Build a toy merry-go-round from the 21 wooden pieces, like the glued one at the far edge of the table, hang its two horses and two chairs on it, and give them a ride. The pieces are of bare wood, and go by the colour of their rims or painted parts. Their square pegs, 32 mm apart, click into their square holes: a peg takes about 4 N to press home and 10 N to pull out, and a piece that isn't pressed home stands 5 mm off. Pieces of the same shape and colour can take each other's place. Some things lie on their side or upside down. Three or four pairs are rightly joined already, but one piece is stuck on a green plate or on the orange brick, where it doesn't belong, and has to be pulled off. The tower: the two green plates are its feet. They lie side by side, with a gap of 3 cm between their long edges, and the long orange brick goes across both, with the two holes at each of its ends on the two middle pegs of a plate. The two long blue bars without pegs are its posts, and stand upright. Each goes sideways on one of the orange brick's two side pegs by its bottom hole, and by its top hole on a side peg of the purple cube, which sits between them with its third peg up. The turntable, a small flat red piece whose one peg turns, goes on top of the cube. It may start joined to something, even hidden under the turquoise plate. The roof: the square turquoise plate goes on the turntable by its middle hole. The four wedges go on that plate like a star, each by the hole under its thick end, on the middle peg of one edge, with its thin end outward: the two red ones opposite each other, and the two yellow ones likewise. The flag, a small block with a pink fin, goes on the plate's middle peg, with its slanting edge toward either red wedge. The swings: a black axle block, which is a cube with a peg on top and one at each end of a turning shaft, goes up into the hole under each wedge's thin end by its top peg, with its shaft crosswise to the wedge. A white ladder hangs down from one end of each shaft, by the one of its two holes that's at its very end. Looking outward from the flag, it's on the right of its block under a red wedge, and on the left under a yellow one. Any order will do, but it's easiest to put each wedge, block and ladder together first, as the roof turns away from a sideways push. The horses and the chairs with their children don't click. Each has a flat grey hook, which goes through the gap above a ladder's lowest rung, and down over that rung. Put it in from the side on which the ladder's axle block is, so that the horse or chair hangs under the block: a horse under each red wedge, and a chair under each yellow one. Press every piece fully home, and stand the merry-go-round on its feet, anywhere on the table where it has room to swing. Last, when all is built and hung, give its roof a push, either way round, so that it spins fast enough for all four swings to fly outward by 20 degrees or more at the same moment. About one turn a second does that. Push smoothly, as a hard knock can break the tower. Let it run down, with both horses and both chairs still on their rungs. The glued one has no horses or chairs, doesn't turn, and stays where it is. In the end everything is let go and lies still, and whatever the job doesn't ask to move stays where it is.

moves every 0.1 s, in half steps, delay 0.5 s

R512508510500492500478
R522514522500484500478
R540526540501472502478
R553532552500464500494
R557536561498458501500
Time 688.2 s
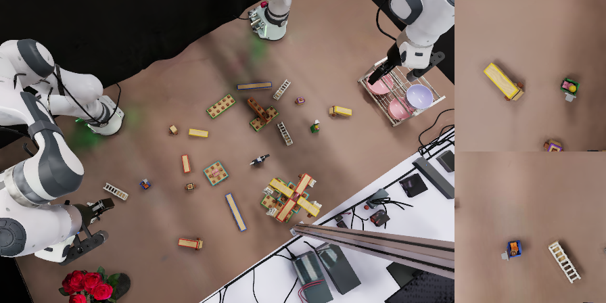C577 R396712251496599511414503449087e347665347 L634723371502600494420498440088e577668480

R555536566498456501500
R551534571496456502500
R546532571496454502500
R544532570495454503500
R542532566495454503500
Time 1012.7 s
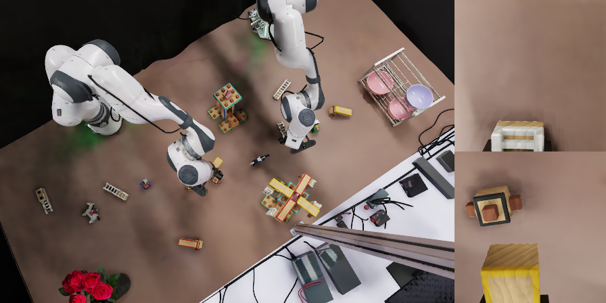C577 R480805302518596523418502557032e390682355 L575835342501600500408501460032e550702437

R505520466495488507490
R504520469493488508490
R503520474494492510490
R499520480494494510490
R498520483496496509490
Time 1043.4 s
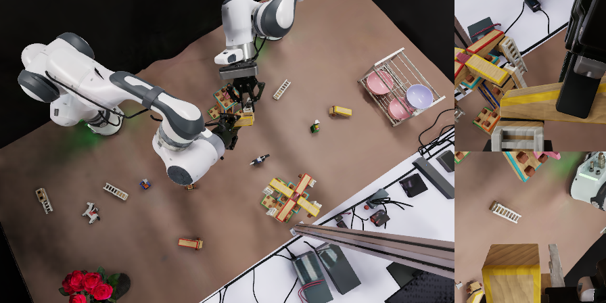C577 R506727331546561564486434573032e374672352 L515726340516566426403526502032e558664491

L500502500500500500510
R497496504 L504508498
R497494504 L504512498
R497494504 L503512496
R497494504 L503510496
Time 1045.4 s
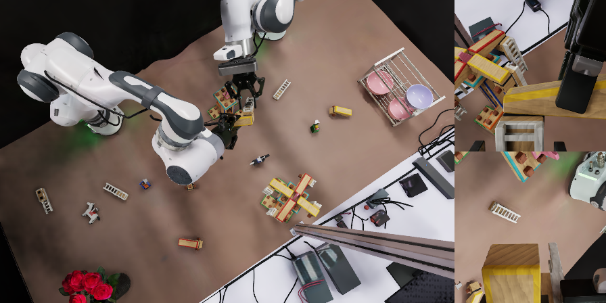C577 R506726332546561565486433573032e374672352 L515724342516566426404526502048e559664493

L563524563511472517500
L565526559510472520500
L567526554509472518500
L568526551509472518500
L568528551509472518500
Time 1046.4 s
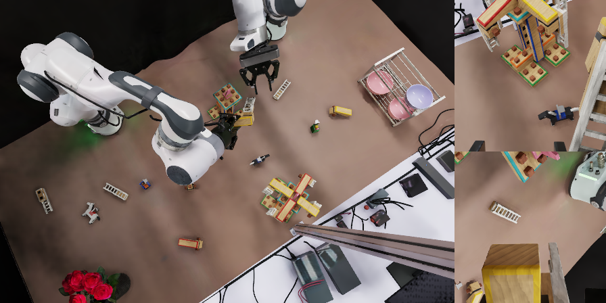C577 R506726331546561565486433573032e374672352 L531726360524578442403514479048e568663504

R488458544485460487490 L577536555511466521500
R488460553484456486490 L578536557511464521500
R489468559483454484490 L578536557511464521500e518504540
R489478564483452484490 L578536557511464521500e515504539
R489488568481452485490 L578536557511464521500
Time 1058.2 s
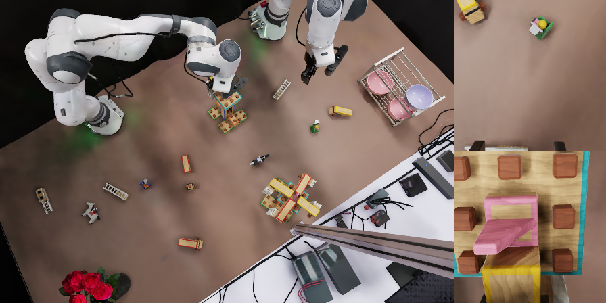C577 R486771391486597519421501439032e379674371 L582754388513598487442497418048e578665514

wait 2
R500504500
R498508501
R498514501501498502490
R498518501
R498524501504498503490
R498530501504500504490
R500532500504500504490
R500536500
R500536500
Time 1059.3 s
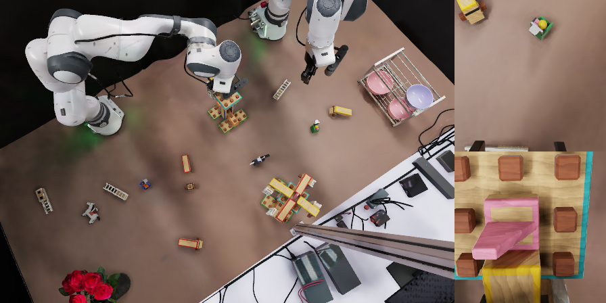C577 R486772391486597519421501439032e379674371 L582754388513598487442497418048e578665514

R498536501
R500532500
R499528498
R499528498
R499528498
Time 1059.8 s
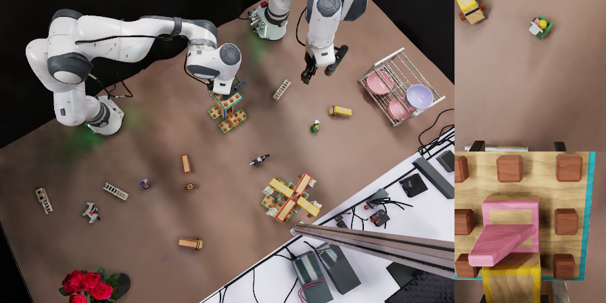C577 R486773391486597521421502439032e380674370 L582754388513598487442497418048e578665514

R499512498496498502490
R501496497494498501490
R501498497494498501490
R501498497494498501490
R501498497494498501490
R501498497494498501490
R501498497494498501490
R501498497494498501490
R501498497
R501496497
R501496497
R503496496
R503496496
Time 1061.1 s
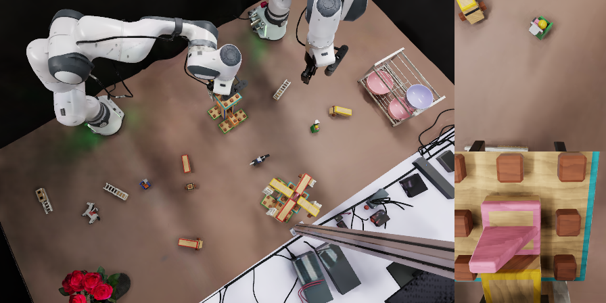C577 R486774392486597522421502439032e380674370 L582754388513598487442497418048e578665514

R503496496
R501496497
R501498497
hold
hold
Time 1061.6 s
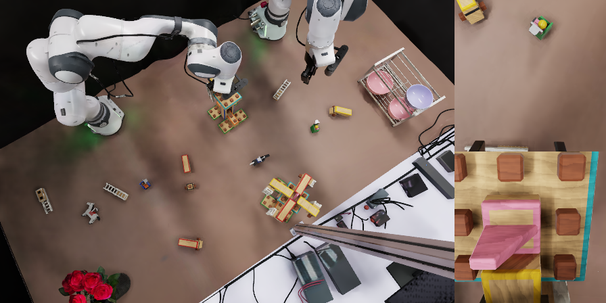C577 R486774392485597519422500437032e380675371 L582754388513598487442497418048e578665514

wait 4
R500498500502502499490
R501506502505500502490
R499514503508500503490
R500522504509500504490
R498530505509500504490
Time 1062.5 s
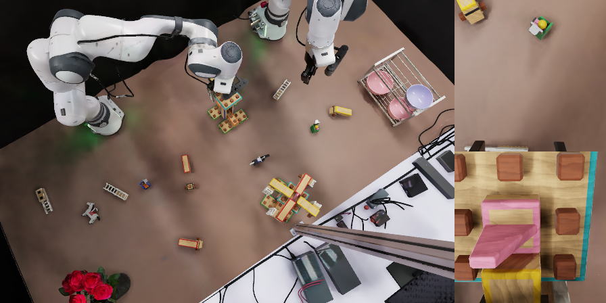C577 R486774391485597519422500438032e380675371 L582754388513598487442497418048e578665514

R497534508512500505490
R497538508512500505490
R497538508512500505490
R497538508512500505490
R497538508512500505490
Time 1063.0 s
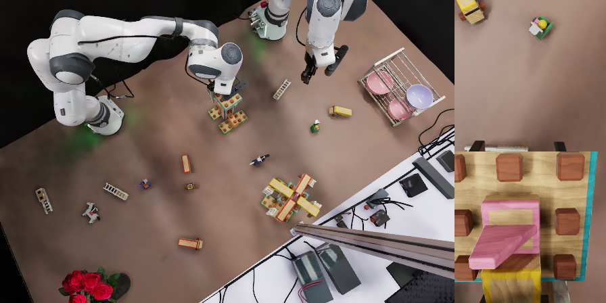C577 R486774390485597519421500438032e381675370 L582754388513598487442497418048e578665514

R496538509512498505490
R496518506503498501490
R496498506496496496490
R496498506496496496490
R496498506496496496490
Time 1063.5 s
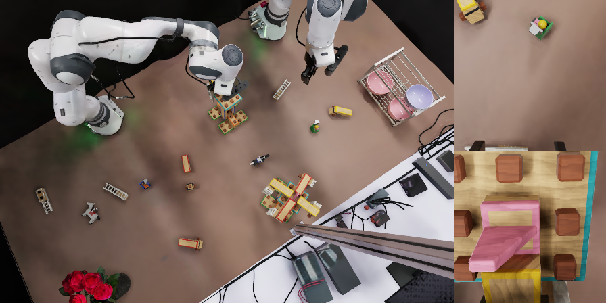C577 R486774390485597521420500439032e381675370 L582754388513598487442497418048e578665514

R495500507
R495498507
R496498506
R496498506
R496498506
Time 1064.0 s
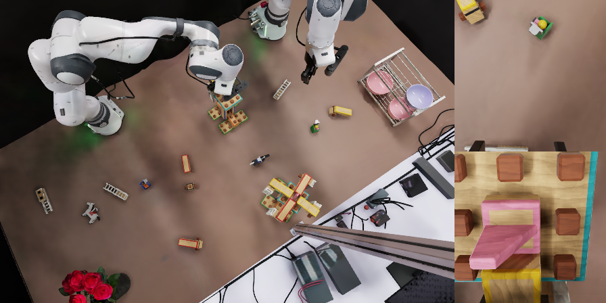C577 R486774390484597520421500439032e381675370 L582754388513598487442497418048e578665514

R494498505
R490498503
R489498501
R488498499
R490498498
R492500497
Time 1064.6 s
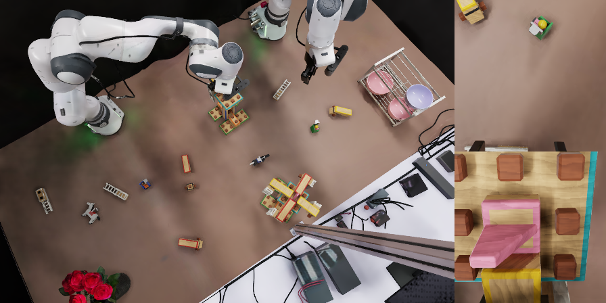C577 R487774391486597519422500438032e381675371 L582754388513598487442497418048e578665514

R495500498
hold
hold
hold
hold
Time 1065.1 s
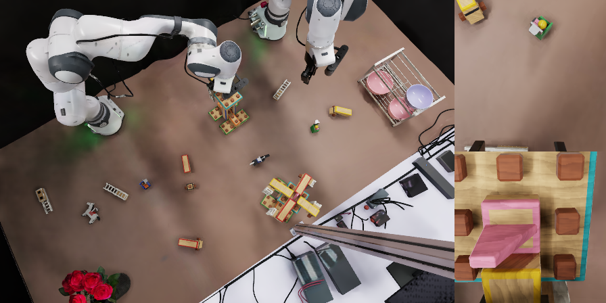C577 R486773391487597518422501438032e380674371 L582754388513598487442497418048e578665514

R501500502504500503490
hold
R499508503507500505490
R500514504511500508490
R500528504512500510490
R503542505513498509490
R503546505513498509490
R502552508513496512490
R501550511513496512490
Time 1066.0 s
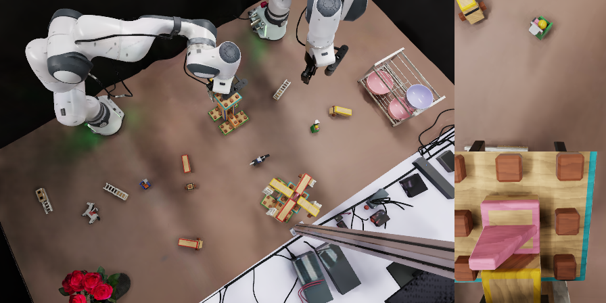C577 R486773391486597519421501438032e379674371 L582754388513598487442497418048e578665514

R499548512513496512490
R499546512513494512490
R499544512511494513490
R501520511500494504490
R500496509487496497490
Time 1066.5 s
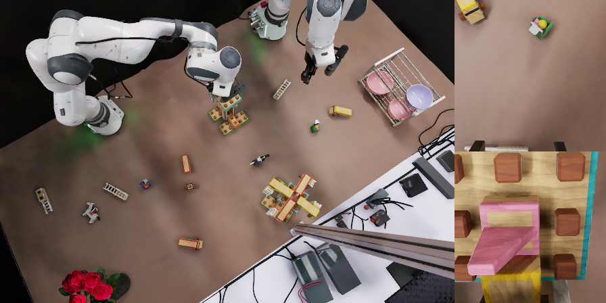C577 R486774390486596523420502440032e380674370 L582754388513598487442497418048e578665514

R500496509487496497490
R501496506487496497490
R503498501492498497490
R506498495495498498490
R507500492
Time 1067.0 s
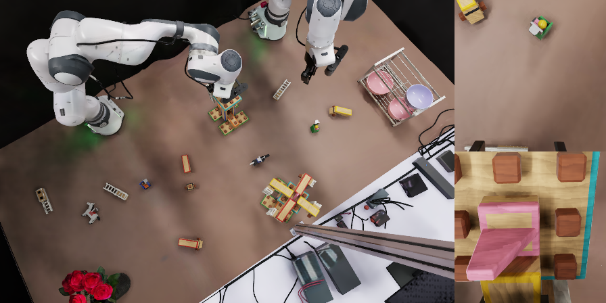C577 R486774390485596525420503440032e380675369 L582754388513598487442497418048e578665514

R507500492
R505498493
R506498495
R506498499
R504498500
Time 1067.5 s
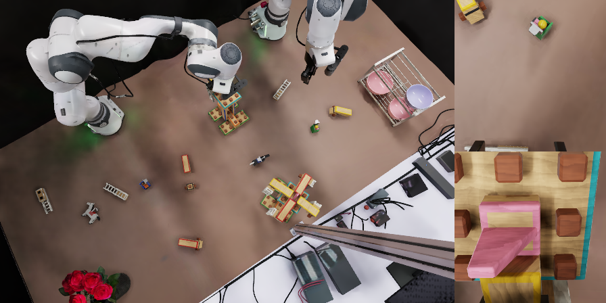C577 R485774392485597521421500439032e380674371 L582754388513598487442497418048e578665514

R505498502
R505498502
R505498502
R505498502
R505498502
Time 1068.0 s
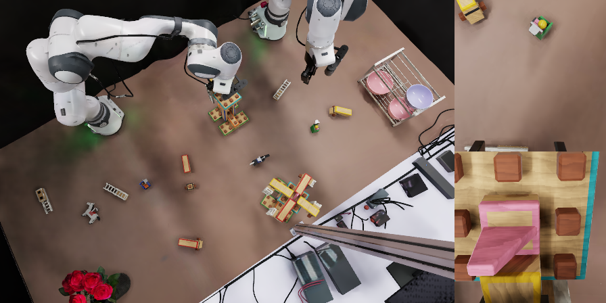C577 R485774391485597519421500438032e380674371 L582754388513598487442497418048e578665514

R504498503
R504498503
hold
hold
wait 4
R497502499
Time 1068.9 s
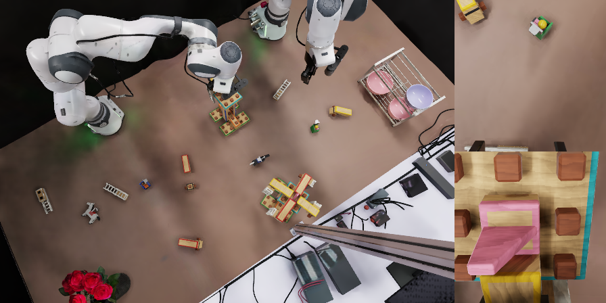C577 R486773391485597519421500438032e380674371 L582754388513598487442497418048e578665514

R495504498
R497504495
R499504494501500502490
R502504490504500503490
R504504487504500504490
R507504483508500507490
R509506482509500509490
R512506483511498508490
R514506488513498507490
R513504494514496506490
R509504500514496506490
R507502505514496506490
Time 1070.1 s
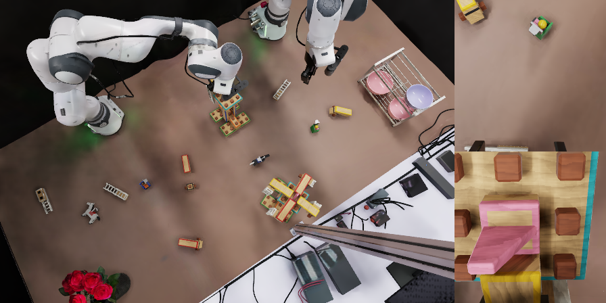C577 R486773390485597519421500439032e381675370 L582754388513598487442497418048e578665514

R504502509513496504490
R504502512513496504517
R502502513513498503517
R502502513513498503517
R500504509510498502512
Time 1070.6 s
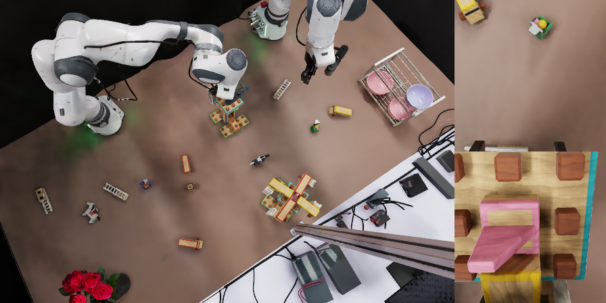C577 R488774386482596520421498439032e384677369 L582754388513598487442497418048e578665514

R497512504506498504500
R498516501
R497514499
R500508500
hold
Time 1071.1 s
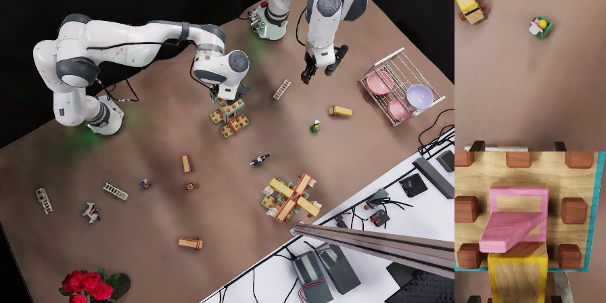C577 R489772387482596523421500439049e385677369 L582754388513598487442497418048e578665514

R500496500
R499494498
R497496499
R497498499
R496498500
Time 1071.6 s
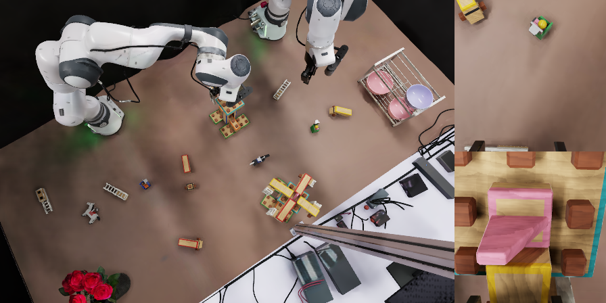C577 R488775387480595525422499438049e386678369 L582754388513598487442497418048e578665514

R496498500
R496498500
R496498502
R496498502
R496498502
R496498500
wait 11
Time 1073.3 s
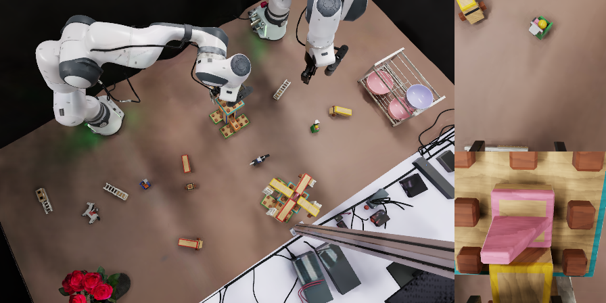C577 R489774387480595525422500438049e386678369 L582754388513598487442497418048e578665514

hold
hold
R507484496 L497510504505508502517
R511466490 L492520506510516502517
R513450487 L486536512516530501516
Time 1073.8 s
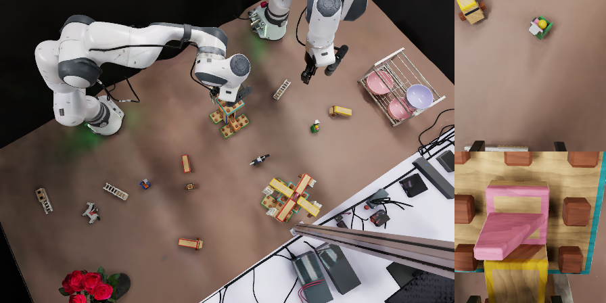C577 R488774387480595525422499438049e386678369 L582754388513598487442497418048e578665514

R516438483 L481548516521538503500
R516438479 L478558518526544503500
R515444477500502500500 L479562515528546502500
R509452469501506502500 L479564513530548501500
R501456462502506504500 L480564510530548498500
R490458449502508504500 L481564507530548498500
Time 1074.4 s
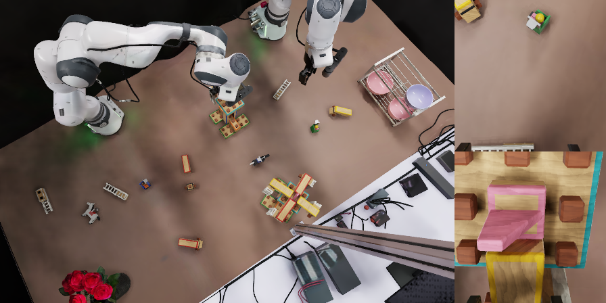C577 R488770386480595525421500438049e385678369 L581756389511599489435499424065e578665514

R482458442504510503500 L483562506530548498500
R475458436504510503517 L483560506530548498500
R466458432505510502517 L487558504530548496500
R458462429506508504516 L487556504530546496500
R454466429508508503500 L486556503530546496500
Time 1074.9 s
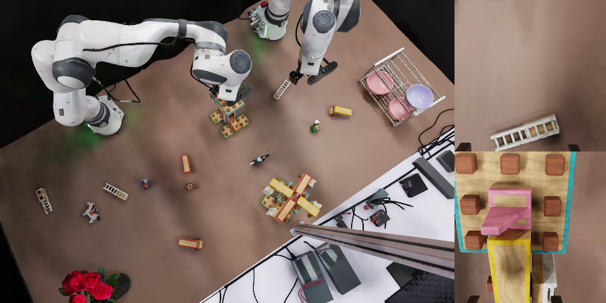C577 R489761382481595526421500439049e383676367 L576766394507600501415506448065e578664508

R450474427508508503500 L487556502530546498500
R450480427507508501500 L487558502530548498500
R448492428507508501500 L490558503530548496500
R446504428507506501500 L488558504530548496500
R447520430507506501500 L488558504530548496500
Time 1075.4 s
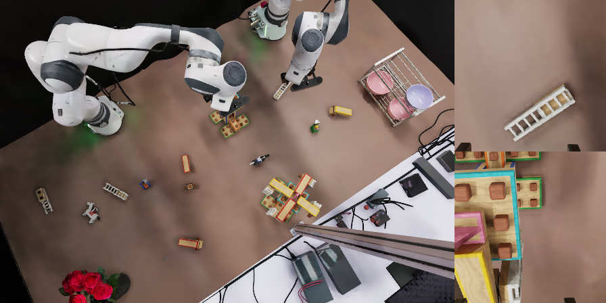C577 R485754370481594528417500444065e379674364 L572776397508599512404511476065e573664500

R450532431507506501500 L487558504530548496500
R455542433507508501500 L486560503530548496500
R461550435506508499500 L482560504530548498500
R465556439507508496500 L482560504530546498500
R469560442507508496500 L482560504530544496500
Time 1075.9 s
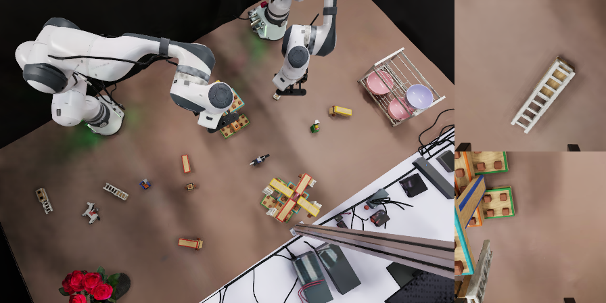C577 R475750354482593531413500450065e372670360 L568788401514596525401511512065e565665489

R470562444507508496500 L486552503525538496500
R470562445507508496500 L489546501523532497500
R473564446505510497500 L492536497519524497500
R476568447505510497500 L496528496515518499500
R480572447505508497500 L497520495511510499500e482516469
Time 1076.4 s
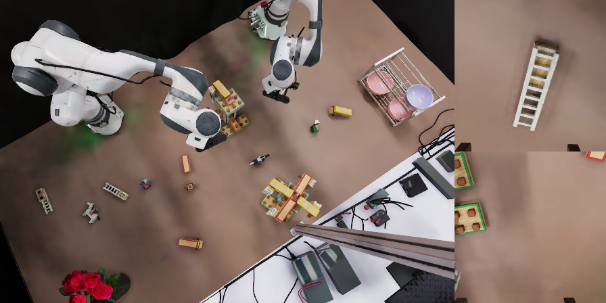C577 R465759341481592535411499455065e369669357 L565797404523592533410507543065e556667481

R483576448505508497500 L499514494508504498500
R487580446505508497500 L502510495506502499500
R490586445505508497500 L506508495506500499500
R490590445504508498500 L508508494505500497500
R492592444504508500500 L508508494505500497500
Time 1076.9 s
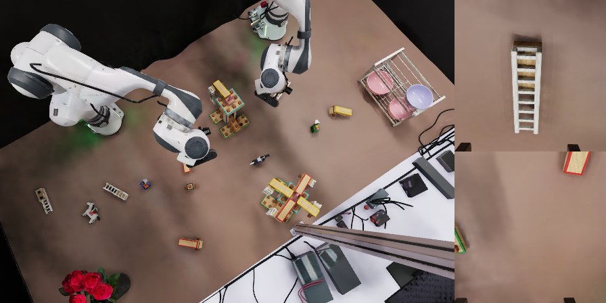C577 R457770331483590539408499461065e368669355 L562804406530588537420502560065e550670475

R492594444504508500500 L506508495505500497500
R492594444504508500500e547532461 L504508496
R492594444504508500500e548534458 L503506496
R493592445504508500500 L499504498
R503570461505506497500
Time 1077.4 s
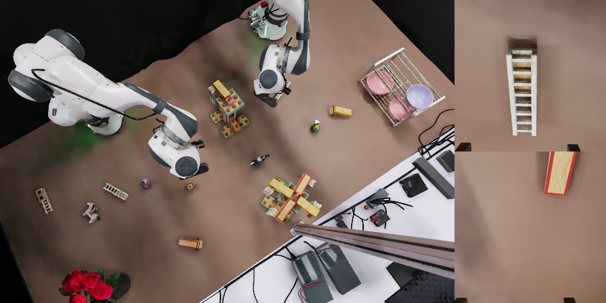C577 R451783323485589543406500467065e370670352 L562804406530588537421501561065e549670474

R505564466504504498500 L496498502
R508556471 L496496502
R509554473503502496500 L497496504
R510546475 L499496503
R510544475503502496500 L499496503
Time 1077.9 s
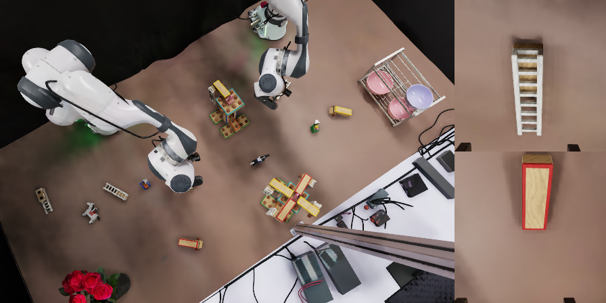C577 R445797314486588546404499473065e375674347 L563805405532586539421501561065e548672472

R511540477 L499496503
R512538479 L499496503
R512536479503500496500 L499496503
R513532482 L499496503
R513532480 L499496503
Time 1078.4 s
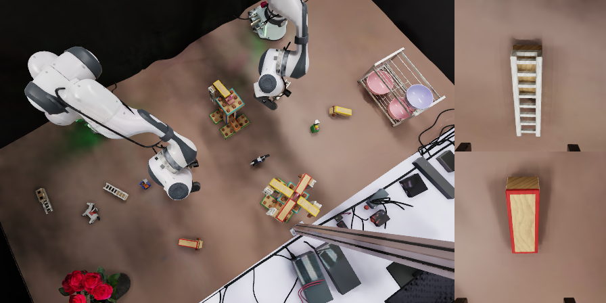C577 R443805310487587547403499476065e378677344 L562806404532586539421501561065e548672471

R514534479501500497500 L500498504
R515532481 L502498504
R516528483 L502500504
R517524485 L502502504
R518522487 L502502504
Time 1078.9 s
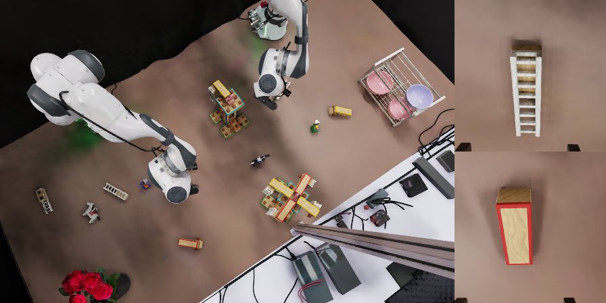C577 R442808308488587548403499477065e380678343 L562805404531586539421501561065e548672472

R520520486 L502502504
R518518487
R515514490
R510508493
R505502497
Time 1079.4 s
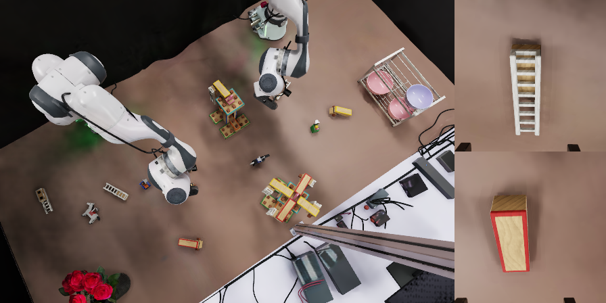C577 R441810307488587548402499478065e381679342 L562805405531587539420501561065e548671472

R501496502
R499492503
R497492504
R496492504
R496494504
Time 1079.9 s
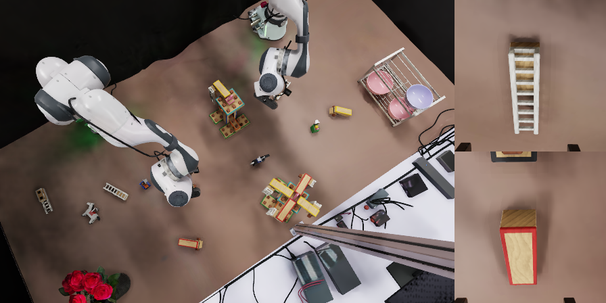C577 R444813306489587548403500477065e383681341 L562805405531586540420501561065e548671472

R496494504
R496494504
R496494504
R496494504
R496494504
R496494504
R497494504
R496496502
R495498503
R495500503
R496502502
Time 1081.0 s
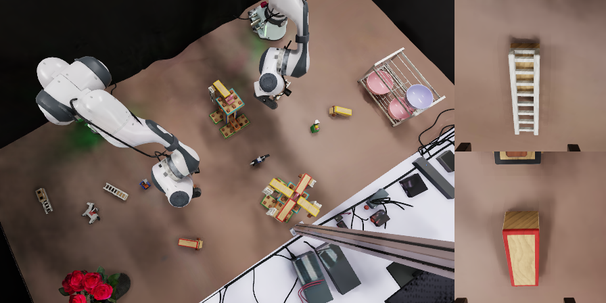C577 R444813305489587548403500477065e383681340 L562805405531587539420501561065e548671472

hold
hold
hold
hold
R501516497 L497514495
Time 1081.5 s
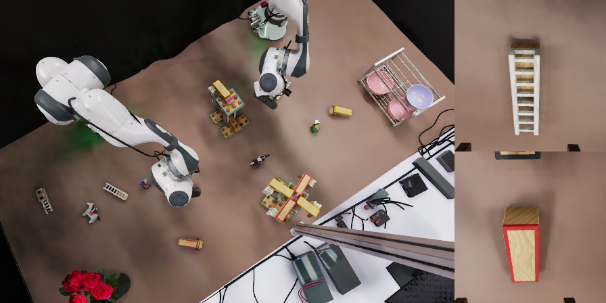C577 R444812306489587548403501477065e383681341 L562805405531587539421501561065e548671472

R500530500 L496526491
R498550505 L491548487
R500570509 L489568483
R502582517 L487584482
R504588521 L486594485
R504586522 L490596489
R505580524 L494590492
R506560517 L496566491
